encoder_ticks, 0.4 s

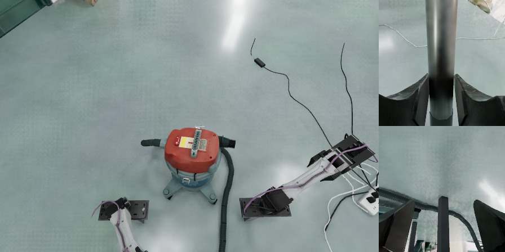R joints -62 150 107 -54 0 0, 189 -664 217, -6 12 -99, -88 -47 0, 86. L joints -145 150 125 24 -1 -9, -607 -114 494, -81 -59 -1, -58 80 16, 35. Camera -155 14 1260, 53 0 -85, -2 -100 -1
1342,3759,3266,1433,2047,2047,86,402,3754,3473,2319,2038,1940,35

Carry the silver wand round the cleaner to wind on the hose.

1342,3759,3266,1433,2047,2047,87,402,3679,3348,2361,2038,1932,0
